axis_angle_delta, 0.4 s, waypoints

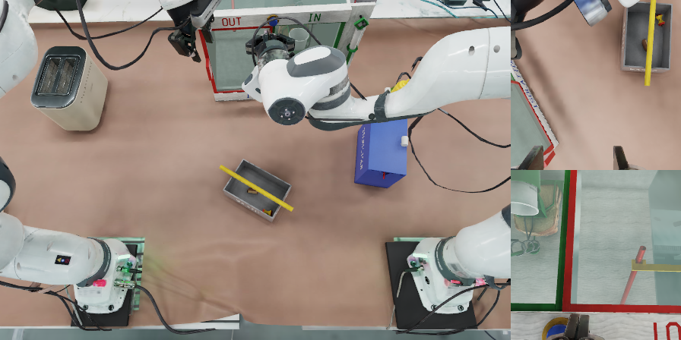R 569 9 385, 92 9 -39, -9 100 1, 1. L 478 170 433, -7 -16 -98, -90 44 0, 55. Camera -50 34 1037, 33 1 -94, -1 -100 -1

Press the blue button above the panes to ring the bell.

right position: -6.9 -2.2 2.0; rotation: -0.22 -0.32 -0.92 2.5; gripper: 6.6
left position: 0.0 0.0 0.0; gripper: 5.5
